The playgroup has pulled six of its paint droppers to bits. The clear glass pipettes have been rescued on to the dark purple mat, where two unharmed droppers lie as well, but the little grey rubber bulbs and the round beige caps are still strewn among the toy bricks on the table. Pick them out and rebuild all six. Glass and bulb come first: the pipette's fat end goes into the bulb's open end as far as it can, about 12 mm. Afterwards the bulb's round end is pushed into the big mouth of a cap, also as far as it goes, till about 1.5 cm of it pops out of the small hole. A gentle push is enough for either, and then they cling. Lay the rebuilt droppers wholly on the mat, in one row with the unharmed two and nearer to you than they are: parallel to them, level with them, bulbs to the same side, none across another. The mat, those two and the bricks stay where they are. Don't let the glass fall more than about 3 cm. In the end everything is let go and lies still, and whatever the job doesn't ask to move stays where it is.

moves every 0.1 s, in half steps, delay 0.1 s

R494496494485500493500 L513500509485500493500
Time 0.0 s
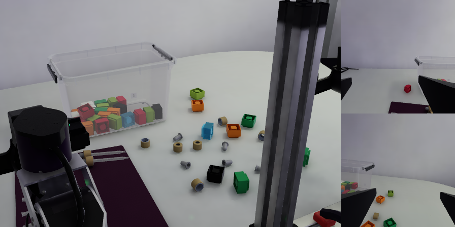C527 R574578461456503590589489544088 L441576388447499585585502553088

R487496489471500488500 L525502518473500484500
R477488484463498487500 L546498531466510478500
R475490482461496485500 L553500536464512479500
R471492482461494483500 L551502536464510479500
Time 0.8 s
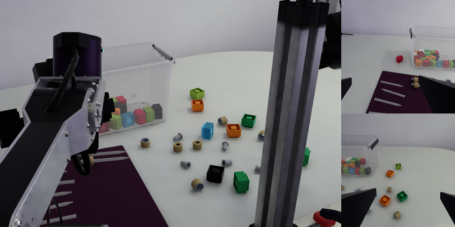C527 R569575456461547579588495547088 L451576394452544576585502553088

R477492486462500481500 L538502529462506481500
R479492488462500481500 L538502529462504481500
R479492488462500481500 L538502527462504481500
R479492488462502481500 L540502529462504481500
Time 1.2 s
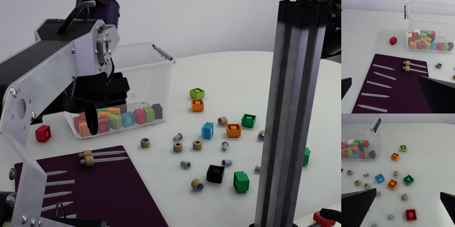C527 R566573452467569564588497548088 L458576399461567563586503550088

R479492488462502481500 L538502529464502481500
R479492490462502481500 L538502529464502481500
R479492490462502481500 L538502527464502479500
R479492490462504481500 L536502527464502479500
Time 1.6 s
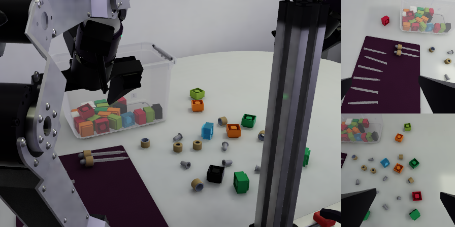C527 R562571448476586545587499549088 L465576403472584546588502548088

R479494490462504481500 L534502528464502481500
R481494491464502481500 L532504526467502482500
R484496495471504484500 L526504524471500484500
R488496499477504486500 L521504518477498486500
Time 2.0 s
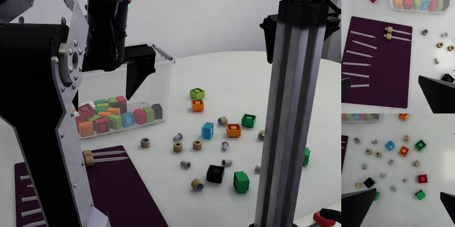C527 R559569445486596524588501548088 L472576407485595526589501545088

R494500500485502491500 L511504513487498491500
R496502502494502496500 L509502509489498493500
R500504502 L511502507487500493500
L513500509485500493500
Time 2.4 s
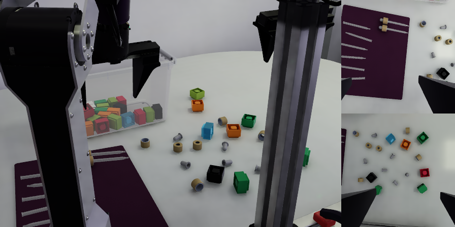C527 R558569445490598516588501548088 L475576409491598517589501545088

L513502509485500491500
L515502511487500491500
L509502507492498495500
L504502504496498496500
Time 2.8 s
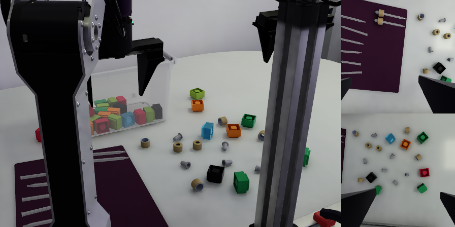C527 R558569445491598516588501547088 L477576410495600509589500545088

hold
hold
hold
hold
hold
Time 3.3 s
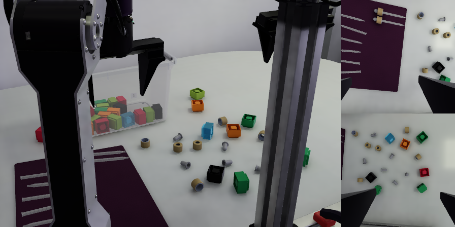C527 R558569445491598516588501547088 L478576411496600508589500545088

hold
R484514499500498498460 L486512505498488498460
R470526496498496498460 L473524512498478498460
R453540493496492496460 L461536517498470498460
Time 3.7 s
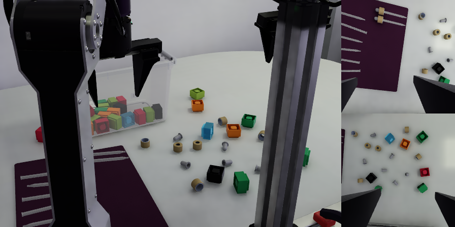C527 R556570445491598515589501546065 L477577411497600507587499549064

R447548492496492494472 L457542517498466498469
R443552492496492494485 L453544516498464498481
R443554490496490494495 L451546516498464498493
R443554490496490494500 L451546516498464496500
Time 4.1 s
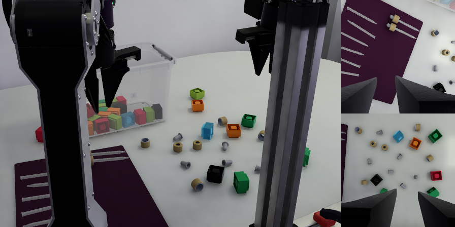C527 R547578444492599512587500549028 L469584415497600507573498568024

R443554490496490494500 L453546516498462496500
R443554490496492496500 L451546516498462498500
R443554490496492496500 L451546518498464498500
R443554490496490494500 L453548517496464496500
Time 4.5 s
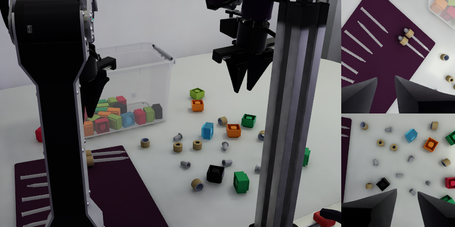C527 R537587443494599510585500553028 L460591419497600506554497584023

R443554490496490494500 L453548516496464496500
R439552490496492496500 L453548516498464498500
R439552490496492496500 L451546518498464498500
R439554490496492496500 L453546517498464498500
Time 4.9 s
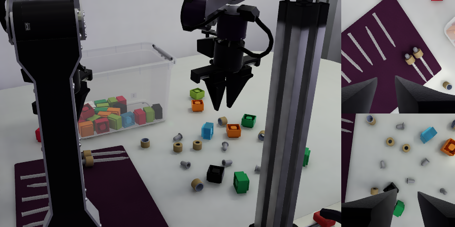C527 R527596441497600507582499557028 L451599422498600504531497595023

R441554490496492496500 L453548517498464498500
R443556490496492498500 L455548517498464498500
R443556492496492498500 L457550517498464498500
R464538495498494498500 L473532512498478498500
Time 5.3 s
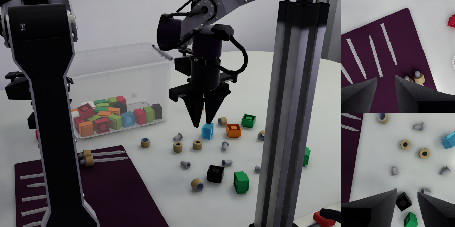C527 R516605440498600504579500561028 L443608425498600502506498600023

R469536494498494498500 L479532508498482498500
R469536494498494498500 L479530510500478500500
R467538494 L479532510500478500500
R478526496 L486524505498488500500
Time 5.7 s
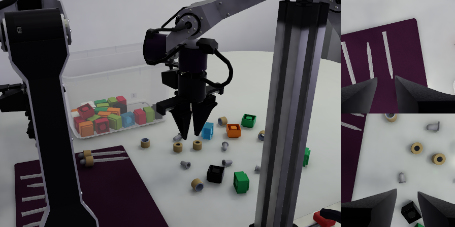C527 R511612439499600502578499563028 L438614427499600501490499600023

R486522497500496500500 L492520505500490500500
R490522499 L494520504500488500500
R490522499498496502500 L496520502500490500500
R494520496 L498520500500492500500
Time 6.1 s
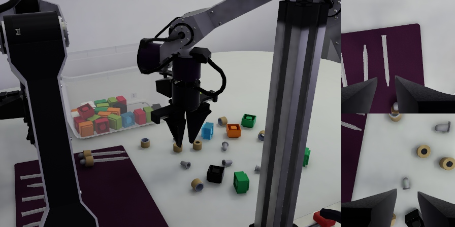C527 R508616439500600501577499563028 L436617428499600501482499598023

R496520498500496498500 L498518498500492500500
R496518498 L500518498498492500500
R496518498 L498516498498492500500
R494516498500496502500 L498516500500494500500
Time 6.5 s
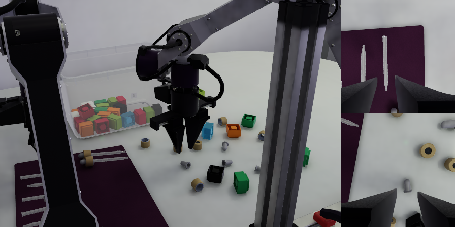C527 R508620439501600500577499564028 L436620428499600501477499597023

R496510498 L500510498
R498506498 L500506498
hold
hold
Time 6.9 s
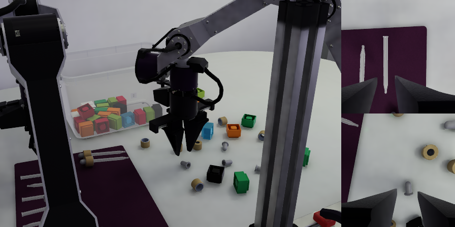C527 R507621439500600500576500565028 L436621428499600501475499597023

hold
hold
hold
hold
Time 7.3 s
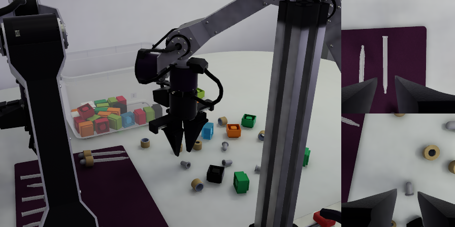C527 R507621438500600501576500565028 L436621428499600501475499597023

R504516502500498500500 L502516498
R506532502500494500500 L502532498
R510542501498494498500 L504538494496500498500
R508542501498496498500 L504536494
R504528502 L502522498
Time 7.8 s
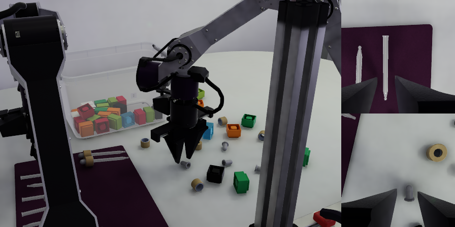C527 R507626438499600500573500569028 L436626428499600501475499597023

R504516502 L500514500
R502508502 L500512500
R502504502500500500472 L500510500500500500478
R502502502500500498472 L500508500500500500478
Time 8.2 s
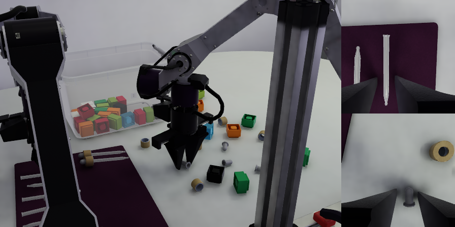C527 R508630438500600500572500569021 L436628428499600501475499597016

R500500502500500500487 L502510496498500500491
R500502502500500500491 L502508494
R502502502500500498491 L502508494
R500500502500500498491 L504508494
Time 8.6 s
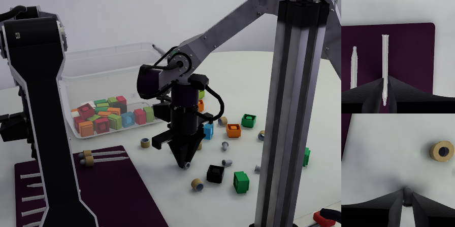C527 R508630438500600500572500570010 L436628429499600502475498597005

R500494502 L502508494
R500486502 L502508494
R500482502 L502508494
R498478502 L502508496
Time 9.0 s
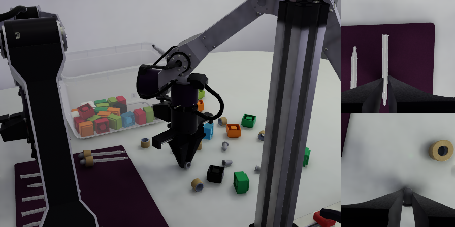C527 R508629438501600500572499570010 L436628429499600502474498597005

R498476502 L504508496
R496474502 L502508494
R496480502 L502508494
R496486502 L504508496
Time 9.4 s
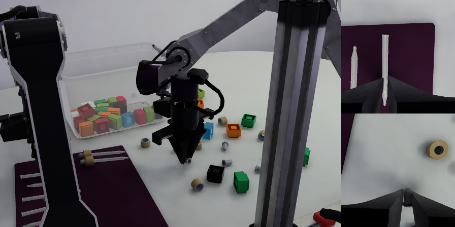C527 R508627438501600500572499570010 L436628429499600502474498597005

R498490500 L504508494
R498492500 L502508494
R498494500 L502508496
R500496500 L502508496
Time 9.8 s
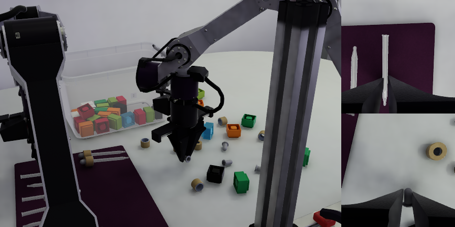C527 R508625438501600500572500570010 L436628429499600502474498597005

L502508494
L502508494
L502508496
L502508494
R500486500505512508491 L502490494
R500472500509522513491 L504472494
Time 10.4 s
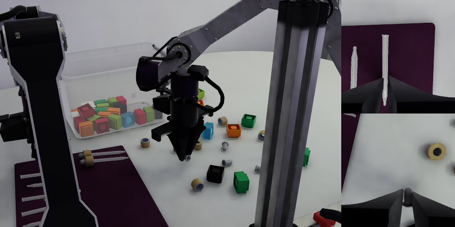C527 R508625438500600500573500568010 L436628429499600502474498597005

R494462500511528519491 L502448498
R488460497512530521491 L496430506
R479466492512530523491 L495446512506546502497
R473470488510530523491 L497472510504594502497
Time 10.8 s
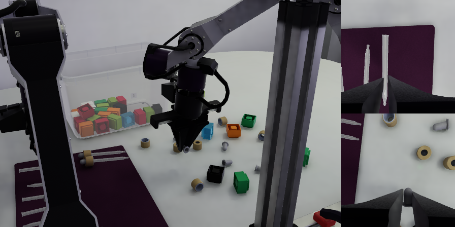C527 R507619439489599508586505551010 L437622427500600499481501598005

R469478484508528523491 L498490504502608502497
R467482484508528525491 L500494500500608500497
R467488484508528525491 L500494502500608500497
R467490482506528526491 L500494502500608500497
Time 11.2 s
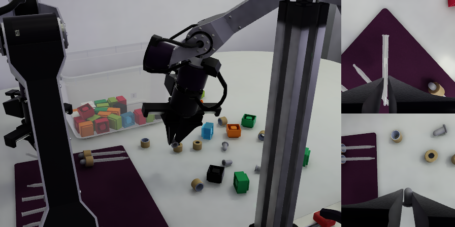C527 R501614437476596518593518531010 L436620427500600500555500583005

R466494480504528526491 L515490491500576494497
R466494480504526526491 L530486478497544488497
R467496482504526526491 L540484469497536484497
R466498480502526528491 L542482465497536482497
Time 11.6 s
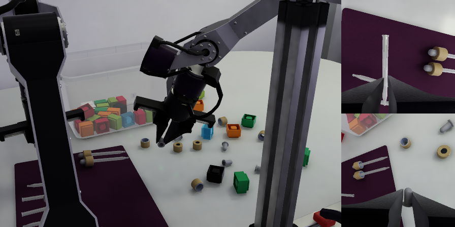C527 R494612435464589527593534511010 L439619425505600498588496547005

R466498480500524528491 L542482465497536482497
R466498480500524528491 L542482467497536482497
R466500480500524528491 L542484467499538482497
R466502478498524528491 L544484467501538482497
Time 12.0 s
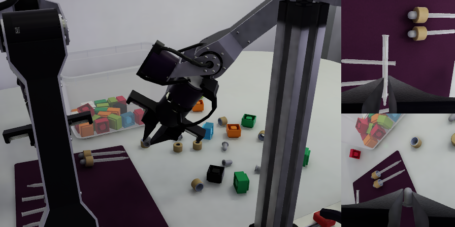C527 R487610433453581535585553493010 L447617418517598492596485523005

R468506478496522528491 L544482465501536480497
R468508478496520530491 L544482465503536480497
R470512476496520530491 L542484465503534480497
R474516472494520531491 L542484465503534480497
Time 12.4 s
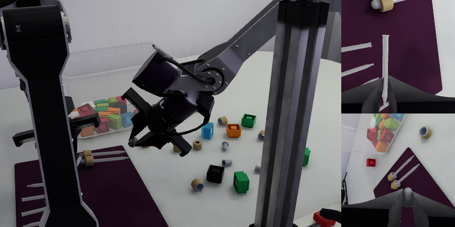C527 R480609430443570542568570478010 L455615411529595487596471498005

R486516479497510516491 L526488478503522488497
R492514475 L525488482503518490497
R490508475 L527488480505522488497
R488504473 L528488478505522486497
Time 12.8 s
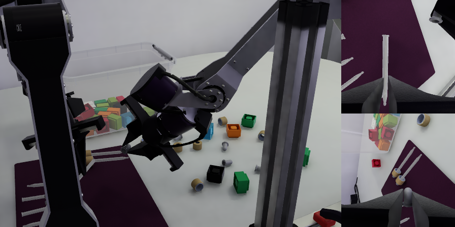C527 R478611426439565545559576472010 L460613406536592483591462482005

R491502481 L519490487503512492497
R493502484 L513492491502510494497
R493502488 L515492491504512494496
R493502486 L517492489503512492496
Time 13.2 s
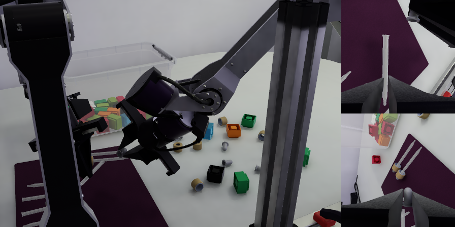C527 R476611423439565545559576472010 L463613403540590482586456473005

R495504486 L517492489503512492496
R495504488 L513492489504512494496
R495504488 L513492489504512494496
R495502490 L514492493502510496496
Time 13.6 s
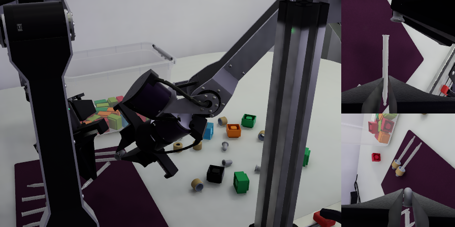C527 R475611421439565545559576472010 L466612401543588480581453466005

R497502492 L508494497502506498496
R498502496 L506494500
L504494500
L502496500
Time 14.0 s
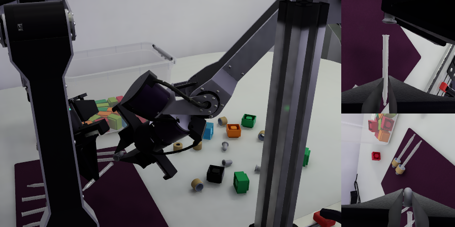C527 R475611420439565545559576472010 L467612400544587479580451464005

L502496500
L502496502
L502496502
hold
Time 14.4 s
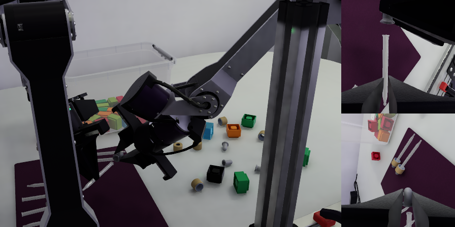C527 R475612420439565545559576472010 L467611400544587479579451463005

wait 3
R500502496
R500502494
R497502488
R495502486
R493500484
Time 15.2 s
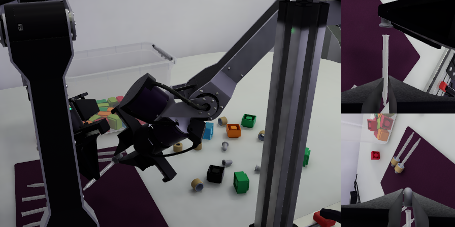C527 R474612419439565545559576472010 L467611400544587479579451463005

R495502488
R495502488
R495502488
R493500486
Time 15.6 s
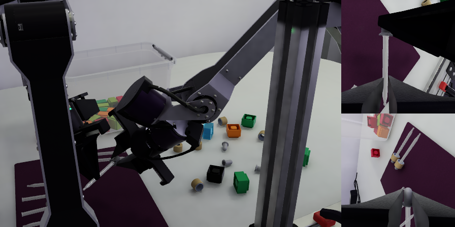C527 R473612417439565545559576472010 L467611400544587479579451463005

R493500486
R493500484
R491500485
R493500488
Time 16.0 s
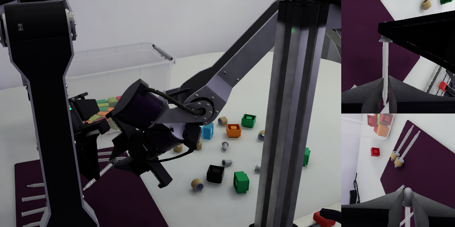C527 R473612415439565546559575472010 L467611400544587479579451463005

R496500494
R498500496
R498500496
R498500496
R498500496
R498500496
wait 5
R500498498498500500516
R500500498500500500516
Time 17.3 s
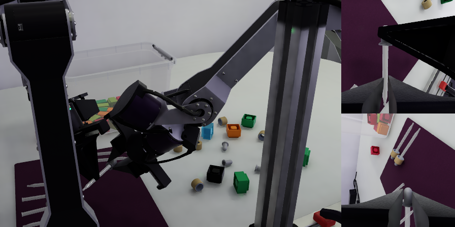C527 R472612414439565546560575472011 L467611400544587479579451463005

R500498500500500500512
R503500508
R503500512
R505500510
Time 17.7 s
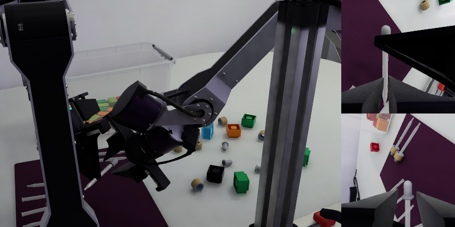C527 R472612412438565544560575472024 L468611400545587479579451464005

R502500506
R517488511502502500511
R533476516502502500511
R548468523498500496506
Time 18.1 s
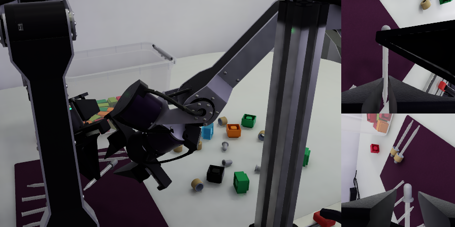C527 R473611413439565545560575472031 L467611400544587479579451463005

R554466526496500494500
R559470534493502490500
R563476535491500489500
R563482541491500489500
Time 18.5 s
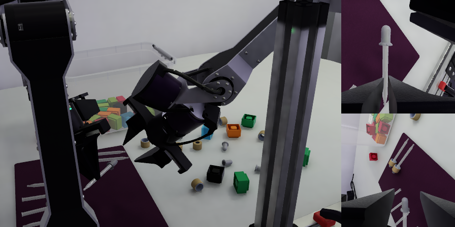C527 R483607418442570542564571470034 L467611400544587479579451463005

R566488545491502487500
R566494545491502487500
R566496545491502487500
R566500547491502487500
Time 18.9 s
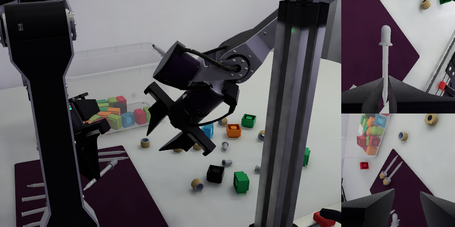C527 R494606425449577537570563466034 L467611400544587479579451463005

R566500547489502487500
R566502547489504487500
R566502547491504487500
R566504547491502487500
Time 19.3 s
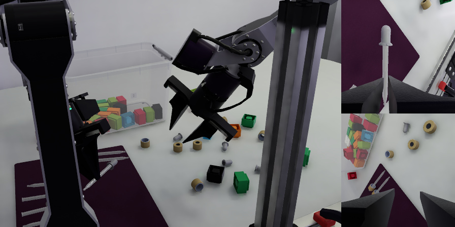C527 R506606433456584531576553462034 L467611400544587479579451463005

R566506547491502485500
R566506547491504485500
R566506545489504487500
R566506545489504487500
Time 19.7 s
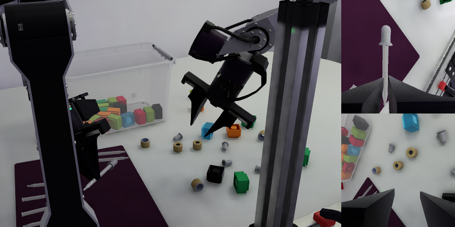C527 R517608441465590525581543460034 L467611400544587479579451463005

R566506547491504485500
R566506547491504485500
R564506545489504487500
R562504546489504489500
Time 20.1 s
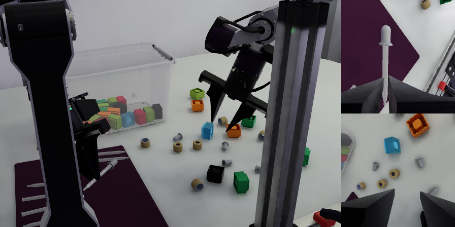C527 R529609449474595519585532457034 L467611400544587479579451463005

R564504547489504487500
R564506547489504485500
R562508546489504487500
R561510544489504487500
